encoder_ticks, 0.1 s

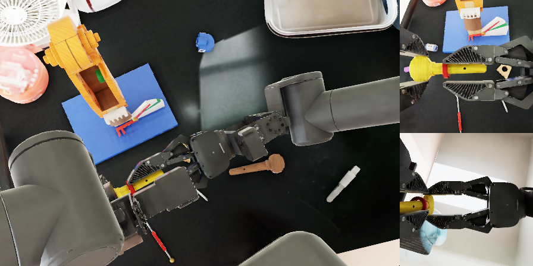R joints -45 -49 95 -98 -31 -45 15, 280 73 180, -2 99 12, 97 -1 25, 27. L joints -129 29 -116 -139 126 67 33, 281 124 185, 25 6 -97, -97 3 -25, 39. Camera 190 1 928, 16 -8 -98, -46 -89 0
1531,1493,3131,931,1697,1532,2214,27,580,2382,731,468,3480,2814,2427,39

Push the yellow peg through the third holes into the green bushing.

1529,1498,3130,930,1699,1537,2211,0,580,2382,731,468,3480,2814,2427,0
